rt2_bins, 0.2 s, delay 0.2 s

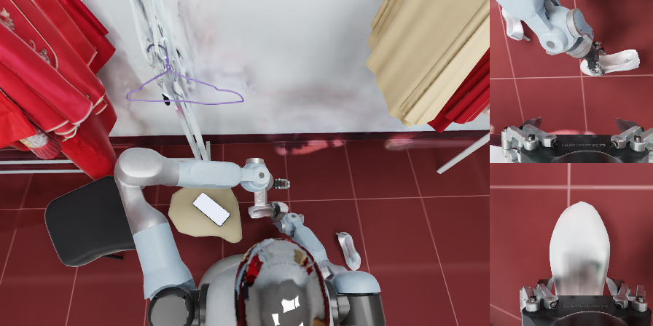R 411 -106 110, 44 23 -87, -89 -2 -46, 76. L 412 -89 527, 19 -33 -92, 12 94 -31, 103. Camera 52 47 1631, 39 -1 -92, -3 -100 0

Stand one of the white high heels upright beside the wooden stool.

0 128 129 121 129 128 127 168 128 128 128 128 128 128 0
